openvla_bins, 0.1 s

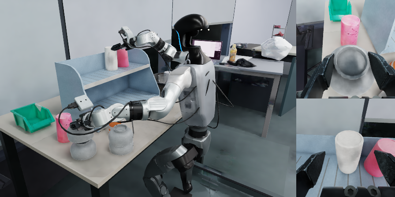R -170 -283 1209, -82 10 57, 51 -33 80, 83. L -261 92 826, -65 18 74, 68 -29 67, 56. Camera 528, 0 -93 -37

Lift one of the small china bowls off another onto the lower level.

128 128 128 128 128 128 255 128 128 128 128 128 128 115
